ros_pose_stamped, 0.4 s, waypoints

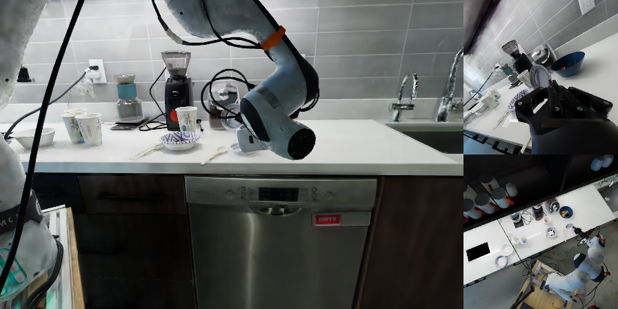R 627 105 105, 28 96 -8, 80 -28 -53, 7. Camera 141 -564 297, 51 79 -34, 84 -55 -3
pose: {position: {x: 0.6272, y: 0.1049, z: 0.1051}, orientation: {x: -0.688, y: -0.260, z: -0.407, w: 0.542}}
gripper: {position: 0.0072}

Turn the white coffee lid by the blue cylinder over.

pose: {position: {x: 0.6776, y: 0.0653, z: 0.0968}, orientation: {x: -0.644, y: -0.323, z: -0.461, w: 0.518}}
gripper: {position: 0.0065}
